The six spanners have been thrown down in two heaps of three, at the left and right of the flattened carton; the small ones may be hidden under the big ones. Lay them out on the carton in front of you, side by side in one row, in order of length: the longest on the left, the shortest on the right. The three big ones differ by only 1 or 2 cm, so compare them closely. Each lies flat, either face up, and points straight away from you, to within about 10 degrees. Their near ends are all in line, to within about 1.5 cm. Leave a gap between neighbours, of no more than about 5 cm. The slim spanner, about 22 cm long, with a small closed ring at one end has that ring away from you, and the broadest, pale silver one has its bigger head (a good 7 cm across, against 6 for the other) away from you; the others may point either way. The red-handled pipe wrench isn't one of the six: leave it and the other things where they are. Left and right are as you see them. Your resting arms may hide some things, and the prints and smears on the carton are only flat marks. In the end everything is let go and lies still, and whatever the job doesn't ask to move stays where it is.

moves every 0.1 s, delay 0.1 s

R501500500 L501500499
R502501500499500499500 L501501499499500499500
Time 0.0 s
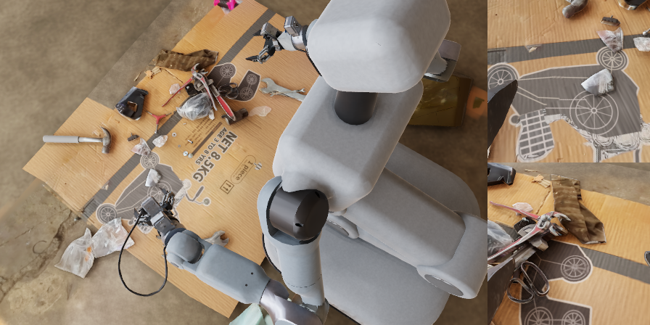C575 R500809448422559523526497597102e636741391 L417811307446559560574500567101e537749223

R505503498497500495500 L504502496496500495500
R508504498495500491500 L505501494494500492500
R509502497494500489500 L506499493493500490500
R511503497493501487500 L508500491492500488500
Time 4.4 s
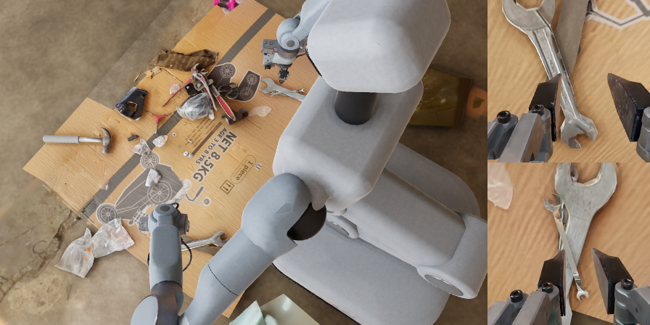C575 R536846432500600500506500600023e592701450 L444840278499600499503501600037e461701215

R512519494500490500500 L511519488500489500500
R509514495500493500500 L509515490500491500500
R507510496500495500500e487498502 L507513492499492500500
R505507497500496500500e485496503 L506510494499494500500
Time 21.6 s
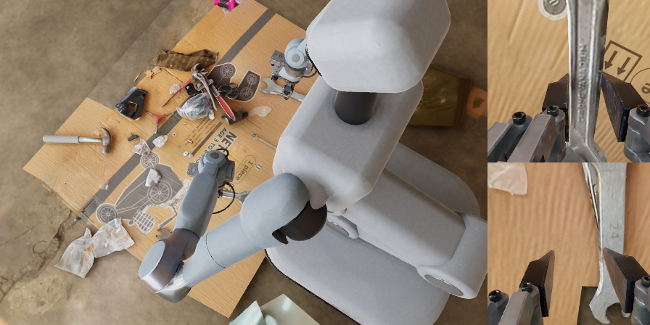C575 R542851421500600501542499591042e593706449 L477846319501600495519505598024e456730245

R512516520 L517501531500508499490
R508513510 L517501530500509499490
R504509505 L516501530500509500490
R502505501 L517501530500508500490
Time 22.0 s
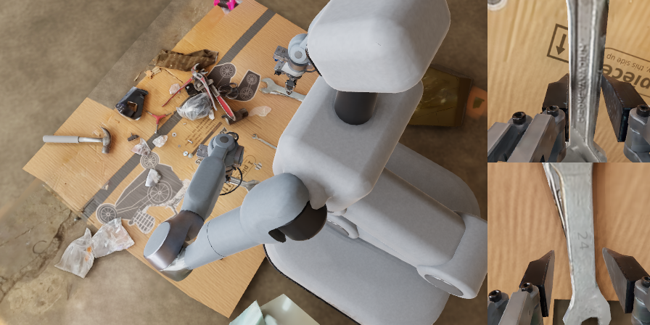C575 R546856428500600502542498591042e594706449 L485846334502600495532504595024e456737258

R502503500 L517501530500508500490
R502502500 L516502530499508500490
R502501500 L516502530499509500490
R502501500 L515503530500508499490
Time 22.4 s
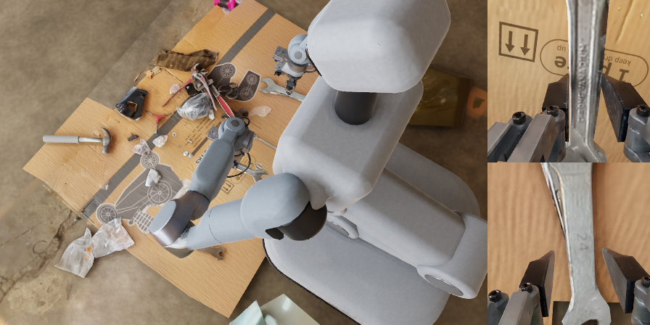C575 R546856428500600502542498591042e593706449 L492846345502600495542504591024e457741270

R502501500 L515505528500508499490
L511514522500506500490
L509521516500505500490e506504527
Re494498502 L504528505e506504519
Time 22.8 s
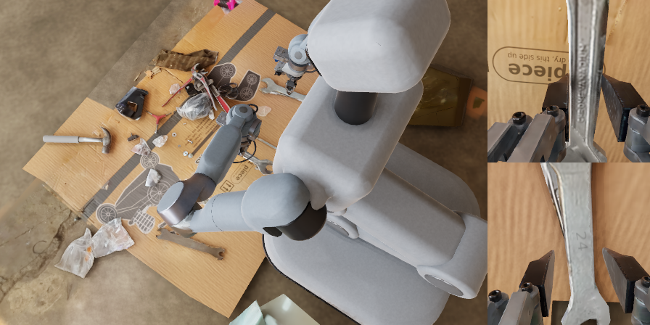C575 R546856428500600502542498591042e593706449 L498849357502600496551502586024e460744282

Re494498502 L500531500
L498528497
L501523496
L501515498
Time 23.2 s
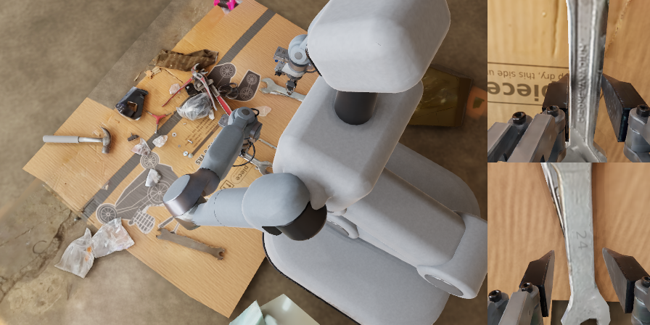C575 R546856428501600502541498591042e592706449 L498859358502600495552503585024e463746287

L501511498
L501508499
L501506498
L501504498499500500516
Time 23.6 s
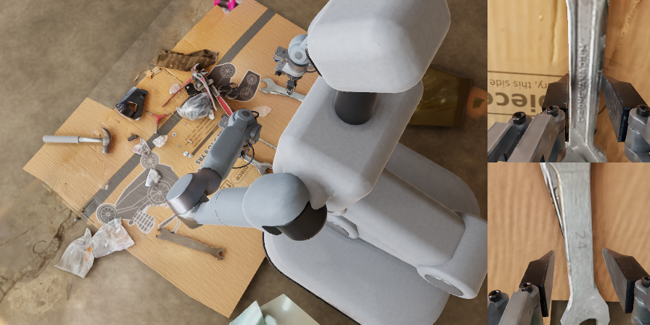C575 R546856428501600502541498591042e592706449 L498863358502600495552503585024e464747287

L502502498499501500516
L502501499500501500513e504504498
L501502498e504504496
L502498497
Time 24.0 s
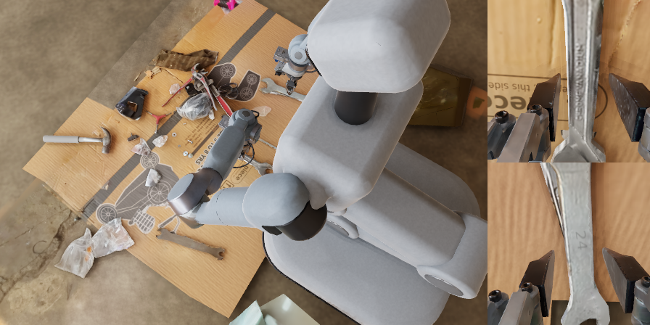C575 R546856428501600502541498591042e592706449 L498863358502600495552503585038e465748287

L500493498
L499482500
L499477502
Re495498502 L500477504
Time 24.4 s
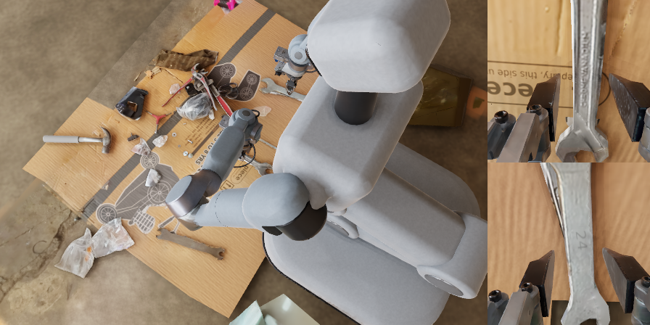C575 R546856428501600502541498591042e592706449 L498859357502600494552504585039e464747286

Re494498502 L500488502
L499490501
L498489500
L498488502
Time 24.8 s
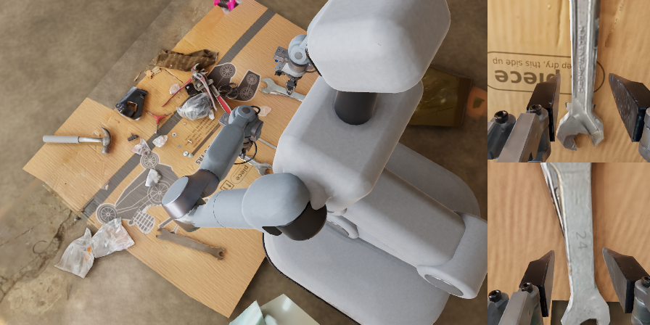C575 R546856428501600502541498591042e591705450 L499853357502600494553504585039e462745285

L499491502
L499492501
L498492501e493492504
L498493501e492491505
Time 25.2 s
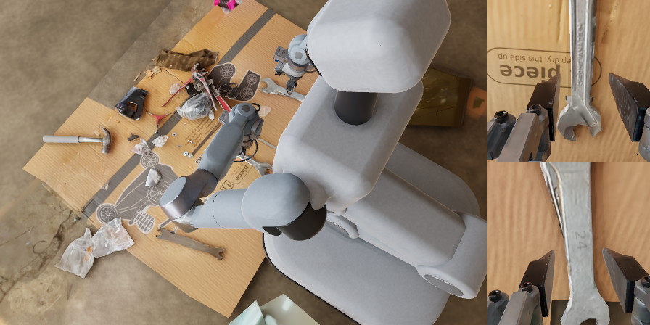C575 R546856428501600502541498591042e590705450 L499850357502600494552503585039e460744285

L497495501
L499495500
L499497499
hold
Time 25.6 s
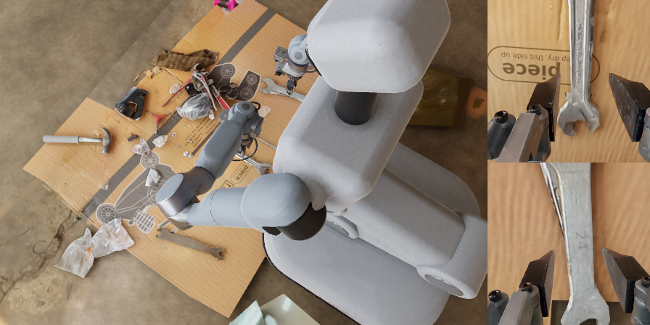C575 R546856428501600502541498591042e590705450 L499847358502600495553503585039e458742286

hold
hold
hold
hold
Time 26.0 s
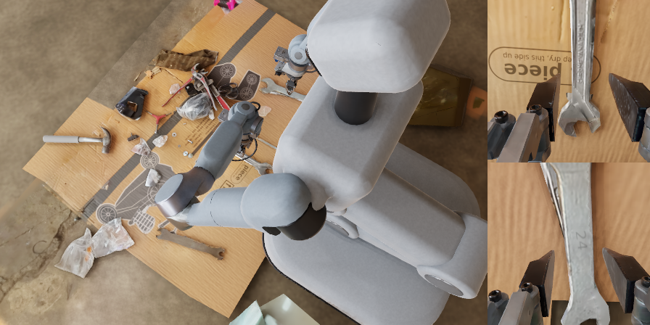C575 R546856428501600502541498591042e590705450 L498847358502600495553503585039e458742286

hold
R500502500500498500500
R501504501
R502510502500498499500
R503515502
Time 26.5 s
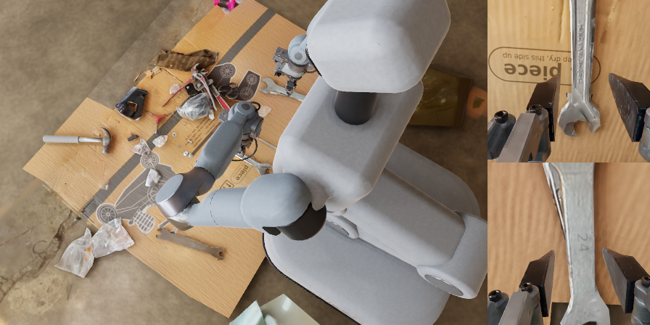C575 R546858428500600502540498592042e589706450 L498847358502600495552503585039e458742286

R502517502
R503516502
R502510502
R503505501
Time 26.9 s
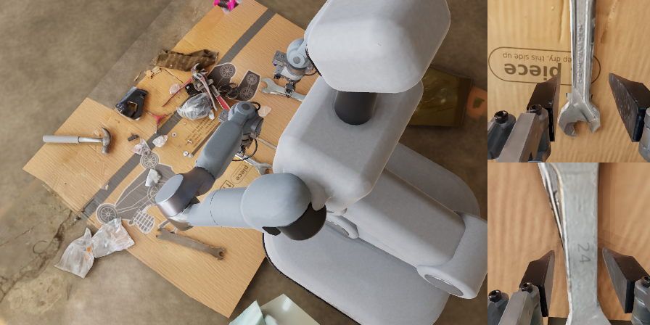C575 R546863428501600501539498592042e586709449 L498847358502600495552503585039e458742286

R502502501500499500460
R501502500500499500460
R501501500501500500470
R501501500501500500472
